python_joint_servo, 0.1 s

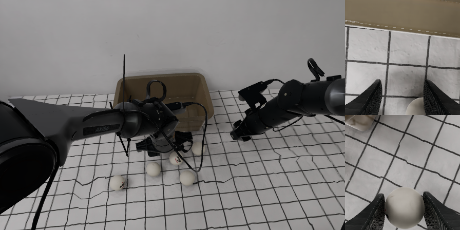R joints 13 107 -61 23 25 -38, 399 -172 63, 36 26 -90, 52 -85 -4, 38. L joints -40 119 -77 16 36 -62, 368 41 30, 32 -2 -95, 16 -98 8, 42. Camera 13 11 546, 69 2 -73, -1 -100 -3
right.servo_j([0.223, 1.869, -1.066, 0.402, 0.433, -0.660])
right.gripper.move(0.038)
left.servo_j([-0.691, 2.078, -1.345, 0.274, 0.631, -1.076])
left.gripper.move(0.042)

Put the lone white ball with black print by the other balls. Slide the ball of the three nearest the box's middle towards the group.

right.servo_j([0.259, 1.864, -1.077, 0.348, 0.454, -0.530])
right.gripper.move(0.033)
left.servo_j([-0.679, 2.004, -1.350, 0.232, 0.711, -0.994])
left.gripper.move(0.051)
